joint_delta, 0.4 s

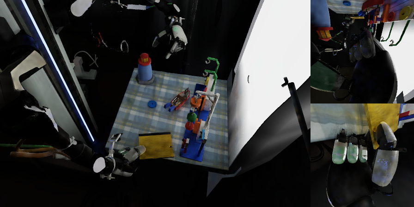R joints -73 -48 60 -36 10 132, 387 -235 34, 91 42 -1, 1 2 100, 6, tips 50 93 66, 58 70 74, 27 85 -4, 45 78 -12, 57 81 -32. L joints 68 -56 103 38 -88 -35, 358 262 144, -68 -72 -16, 72 -69 3, 90, tips 31 -132 75, 36 -17 85, 18 -76 6, 34 -76 -8, 48 -75 -21. Camera 505 -573 815, -13 59 -79, 98 21 0

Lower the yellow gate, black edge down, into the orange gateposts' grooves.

R505540484389524613494r500500500 L500500500500500500505t500500500i500499500
